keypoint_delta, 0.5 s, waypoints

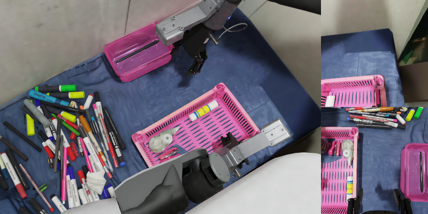R 55 722 394, -37 91 -21, -50 -1 86, 62. L 206 815 202, 46 78 43, 52 16 -84, 2. Camera 900, 0 94 35, 100 0 0

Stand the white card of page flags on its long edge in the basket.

R500500500498500504502500496 L501515498497499502502500495
